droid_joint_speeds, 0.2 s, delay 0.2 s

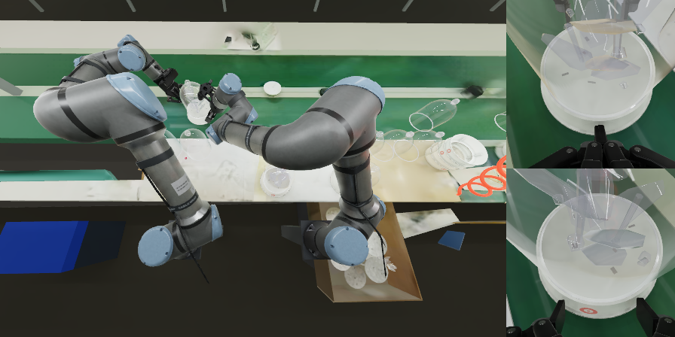R joints -44 -132 -86 -22 100 -16, 624 223 59, 22 47 -85, 90 -43 0, 76. L joints -66 -135 -64 -96 70 143, 690 364 69, -22 -48 -85, -91 42 0, 0. Camera 71 -1 755, 33 0 -94, 0 -100 1

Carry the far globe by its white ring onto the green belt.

[0.00, -0.05, 0.01, 0.05, 0.00, 0.00, 0.14, 0.01, -0.03, -0.04, 0.06, 0.00, 0.01, 1.00]
